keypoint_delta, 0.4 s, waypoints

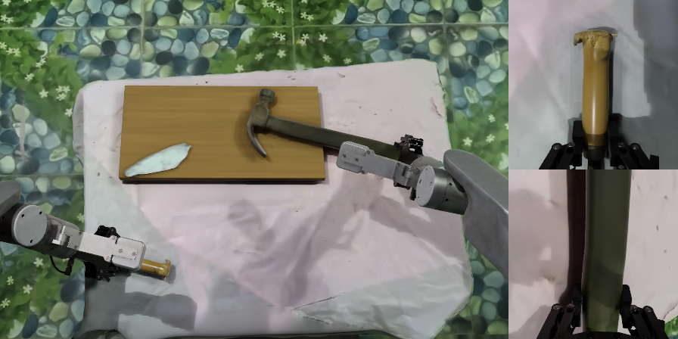R 256 1147 308, -9 89 44, 23 -42 88, 31. L -230 1160 127, 44 89 -11, -23 0 -97, 20. Camera 1180, 0 97 24, 100 0 0

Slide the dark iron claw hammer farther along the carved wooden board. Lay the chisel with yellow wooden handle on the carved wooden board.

R500500500507487527493513473 L498457502505501520496501481
